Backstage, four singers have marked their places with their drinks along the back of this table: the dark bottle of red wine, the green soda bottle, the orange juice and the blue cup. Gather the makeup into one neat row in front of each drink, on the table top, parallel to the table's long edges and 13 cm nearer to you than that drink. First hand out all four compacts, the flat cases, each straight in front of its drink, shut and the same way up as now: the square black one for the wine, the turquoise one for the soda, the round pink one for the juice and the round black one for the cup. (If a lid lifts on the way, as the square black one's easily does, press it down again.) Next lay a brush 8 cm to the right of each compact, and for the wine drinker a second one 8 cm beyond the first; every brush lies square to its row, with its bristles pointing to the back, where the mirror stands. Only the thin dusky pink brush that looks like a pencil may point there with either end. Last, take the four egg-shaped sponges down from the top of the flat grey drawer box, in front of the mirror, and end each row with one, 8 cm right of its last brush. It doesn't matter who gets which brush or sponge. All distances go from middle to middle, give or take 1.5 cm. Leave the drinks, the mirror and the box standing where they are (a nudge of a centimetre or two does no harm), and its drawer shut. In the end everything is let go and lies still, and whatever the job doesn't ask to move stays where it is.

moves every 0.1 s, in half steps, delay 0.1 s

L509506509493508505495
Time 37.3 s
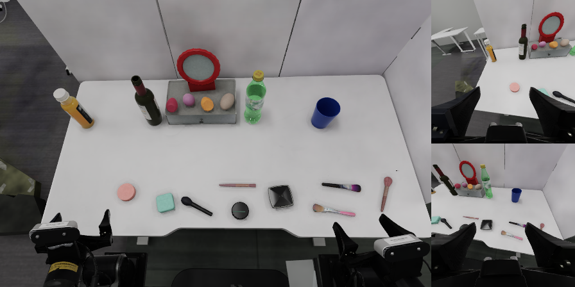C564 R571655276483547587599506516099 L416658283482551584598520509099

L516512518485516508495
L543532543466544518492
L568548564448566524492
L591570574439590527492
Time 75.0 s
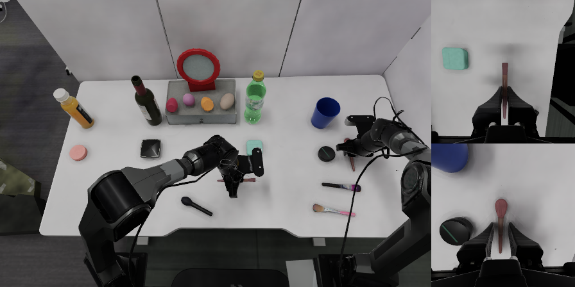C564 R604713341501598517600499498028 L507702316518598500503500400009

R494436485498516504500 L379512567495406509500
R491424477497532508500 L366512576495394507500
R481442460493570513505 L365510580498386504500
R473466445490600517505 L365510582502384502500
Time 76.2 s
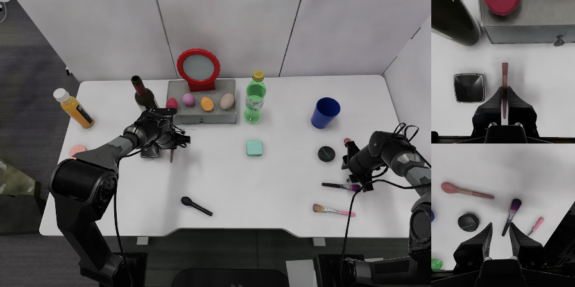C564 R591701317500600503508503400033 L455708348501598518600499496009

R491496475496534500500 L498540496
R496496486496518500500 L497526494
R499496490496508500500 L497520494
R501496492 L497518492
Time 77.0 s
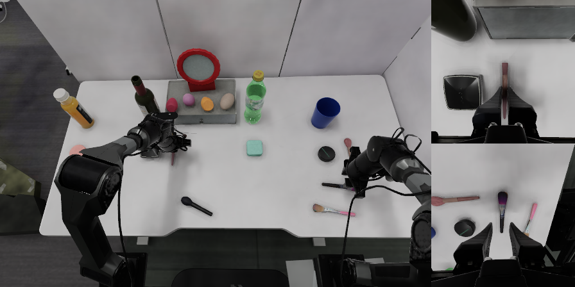C564 R590701313499600500486500401033 L454713348501598518600500497009

L500504498
hold
hold
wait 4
R498510498 L500502500500500500516
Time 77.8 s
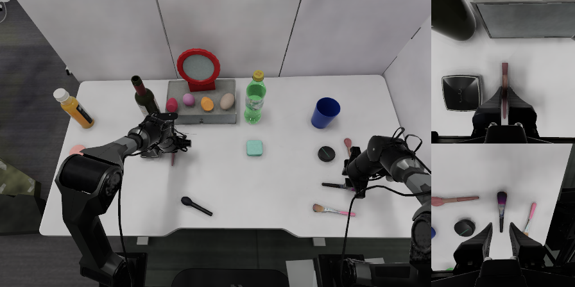C564 R590700313499600500486500401033 L454714348501598518600500496009

R498520498 L500500500500500500516
R498548498 L500484498500500500509
R498576498 L502466496
R500578498 L508442479498490498500
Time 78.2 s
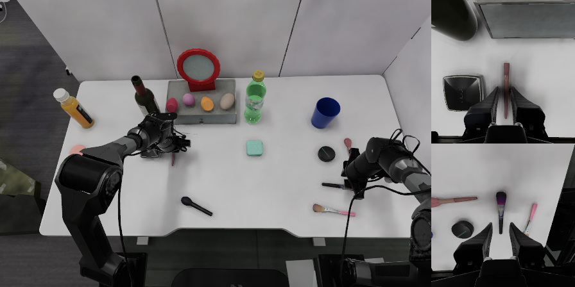C564 R589704313499600500486500401033 L454714348501598518600500497024

R500566500 L514418466495480495500
R500540500 L532430432491454491512
R500522500 L547454402486432488512
R500512496500498500495 L558474374484414486506
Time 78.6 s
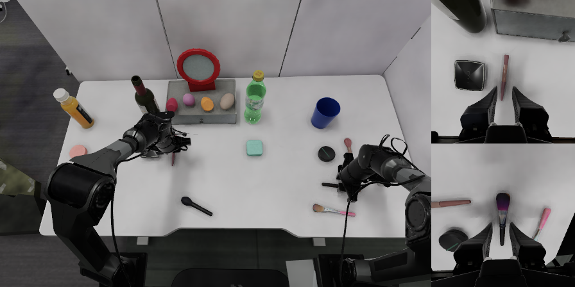C564 R589712313500600501486501401033 L456705341500599515599498512032

R499512494500498500495 L560480364482408486500
R497512494498498500492 L560480362485406490500
R499510494498498500492 L560480362485408492500
R500508496498498500492 L557480368487416495500
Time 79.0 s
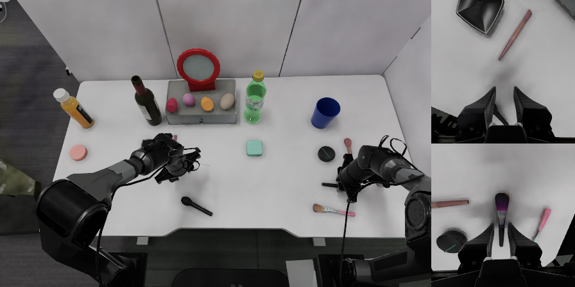C564 R589713313500600500486500401024 L466703319500600507581496558035

R500506498500498500492 L554480375488424497500
R500504498500498500492 L540482409492444499500
R500502500500500500492 L527484436494462499500
R500490500500500500493 L512486466498480498500
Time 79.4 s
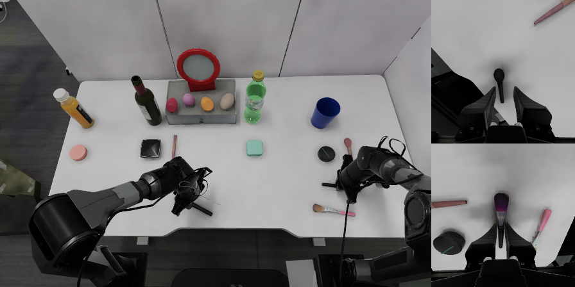C564 R589714313500600500486500401014 L474702301500600501553499585035

R500480500500500500494 L506488483498490500500
R500456500500500500495 L503488492
R500434502500500500506 L501488494
R500436502 L502488496
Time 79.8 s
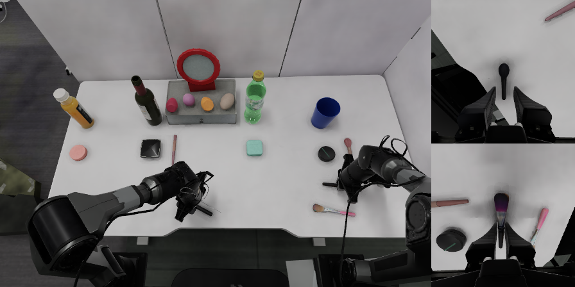C564 R589711312499600500486500401014 L475702298499600501547500588035

R500446500 L504488496
R500466500 L504488498
R500480502 L504490500
R500488502 L504492502
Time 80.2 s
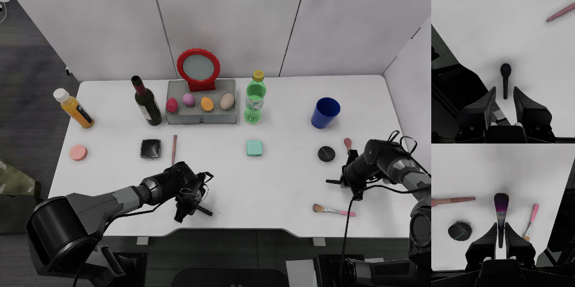C564 R589704312499600500486499401014 L475701297498600500548501588035

R500488504 L504496504
R500488504 L504498502
R500488504
R500490502
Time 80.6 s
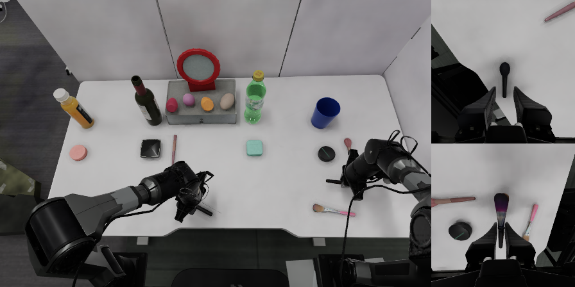C564 R589704312499600500486500401014 L475701297499600500547500588035

R500494502
hold
hold
hold
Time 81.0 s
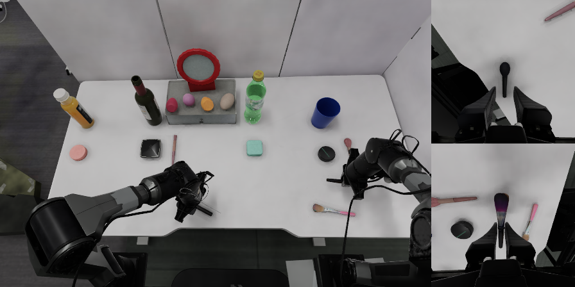C564 R589703313499600500486500401014 L475701297499600500547500588035

hold
R491500505500490500500 L500510500
R483500510500480500500 L502520500
R457502529498448500500 L502548502
R435504544494420501500 L500576500
R412506559494396499500 L498578498
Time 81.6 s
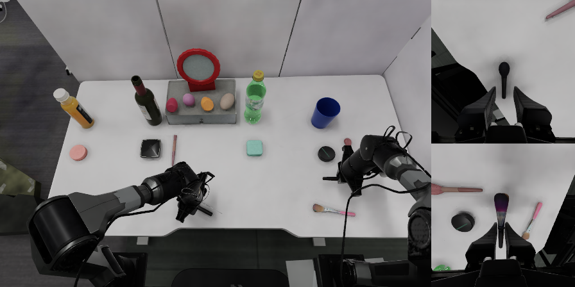C564 R585702316499600500502500400014 L476704297500600500547500588035

R401506564494384499500 L496568498
R393508569496378500500 L494542501502500500500
R392508571496376500500 L492524499
R388506574500376500500 L492516499500500502495
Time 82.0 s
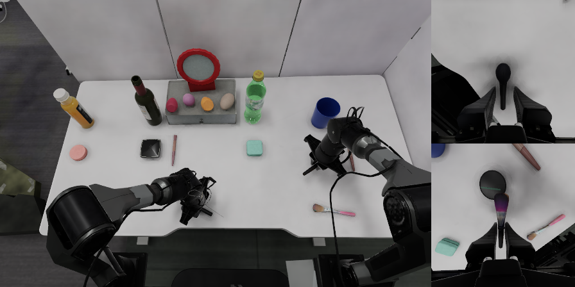C564 R568702328500600498562499421014 L477712298501600501547499588035

R386506576502376500500 L490514499500502502495
R397516569502392500500 L490512497500502502492
R413526561504406500500 L490512497498502502492
R448544538502438498500 L492510499498502502492
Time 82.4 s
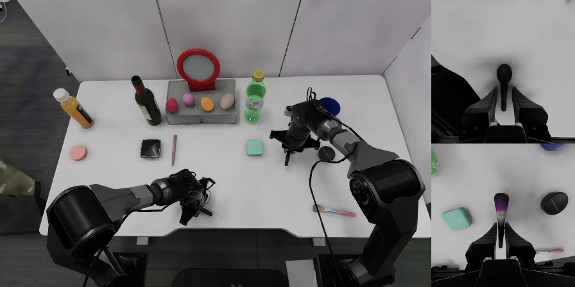C564 R548703340499600500597501475014 L476713297501600501547499588027

R474556521502464498500 L494506501500502502492
R493554511500484498500 L496504500500500502492
R499546510502492500500 L498502500500500500492
R503530508502494500500 L498492500500500500493
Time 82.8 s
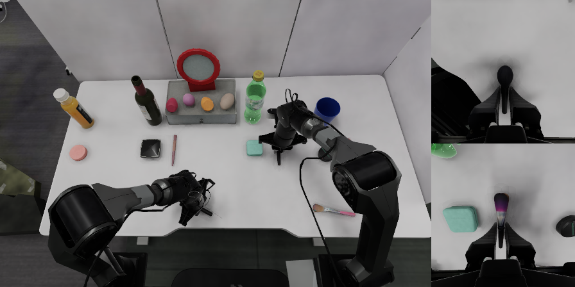C564 R543710343499600498600500495014 L476714297500600501547499588015

R503520506 L500482498498500500494
R504514502 L500458498498500500495
R504512502 L500434498500500500495
R504510502 L504432502500498498506
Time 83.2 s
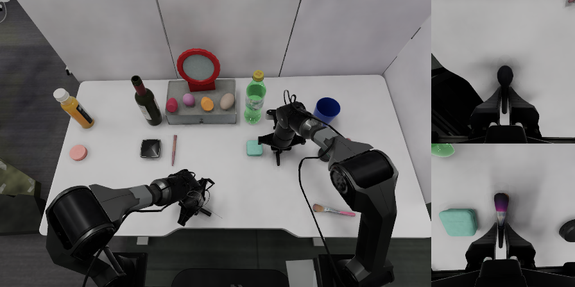C564 R543712343499600499600501496014 L475711297499600500548500588013

R504510502 L506442501
R504510502 L506462501
R504506502 L506476501
R502504502 L506482501
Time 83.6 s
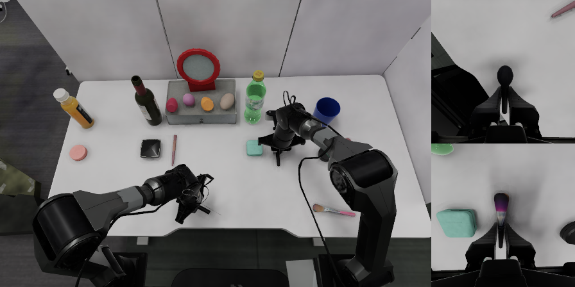C564 R543713344499600499600501498014 L475705297499600500548501588013

L508484503
L508484503
L508484503
L506488501
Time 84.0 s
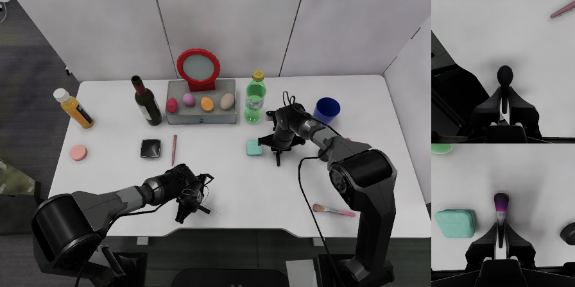C564 R543713344500600499600500498014 L475704297499600500547500588013

L504494500
L502496500
hold
hold
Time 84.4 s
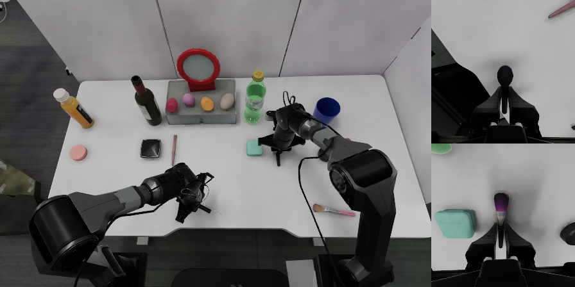C564 R543713344500600499600500498014 L475703297500600500547500588013

hold
hold
R500498500500500500516 L487502508500504502500
R500498500502500500516 L474502515500508502500
R500482500502500500509 L434502536496520504500
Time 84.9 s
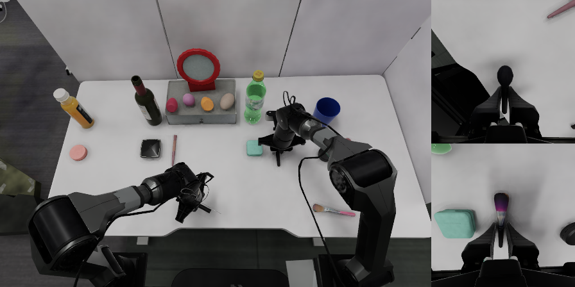C564 R543713344500600499600500498024 L475703298500600500548500588013

R500466500 L399504552493530505500
R507442489498492500500 L369506564491538505500
R514422480496482502500 L355508568488540503500
R533436454491456505500 L351508568490544501500
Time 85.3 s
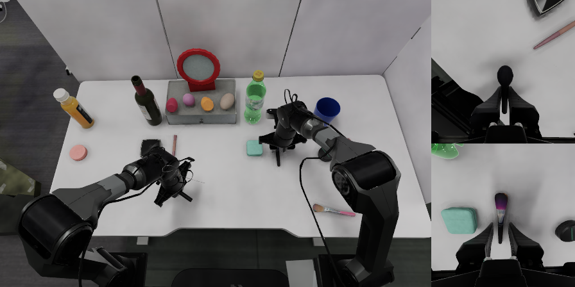C564 R544709343500600500600500500029 L459702309499600498560503580013

R548460432487436510500 L353508572492546499500
R562482408484418514500 L356508575494550497500
R566492395484410518500 L354508578495554495500
R568492393489410523500 L356508577499560494500
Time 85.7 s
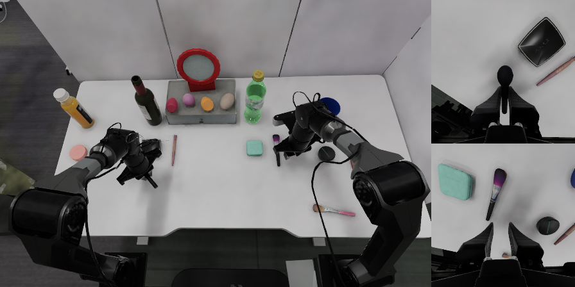C564 R553702333496600493593506535029 L433702322499600495577504564013

R566490397493412529500 L356508577501564494500
R565490402500416532500 L356510577504570496500
R563490402504420534500 L356510577506576497500
R563490404512428535500 L373516567508572499500
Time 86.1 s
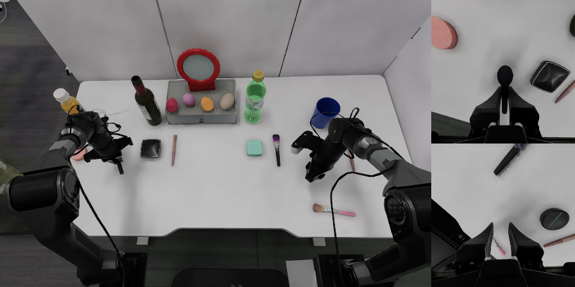C564 R566701315487598483564522574029 L408703336500600497594501533013

R563492404518434536500 L390524559508566501500
R558492411522446532500 L430544538504544500500
R553492417526456529500 L462560523502526500500
R535494441523472521500 L485560510500512500500
